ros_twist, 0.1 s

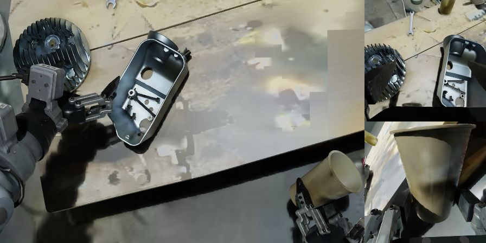R 430 -100 217, 80 22 -56, -25 -73 -64, 58. L 616 264 341, 69 -24 -68, -27 -96 7, 101. Camera 449 -1 1067, 11 15 -98, 2 -99 -15

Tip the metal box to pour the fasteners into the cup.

right_twist: {linear: {x: 0.022, y: -0.031, z: 0.113}, angular: {x: -0.13, y: -0.57, z: 0.46}}
right_gripper: {position: 0.017}
left_twist: {linear: {x: -0.001, y: -0.058, z: -0.008}, angular: {x: 0.08, y: 0.26, z: -0.12}}
left_gripper: {position: 0.101}
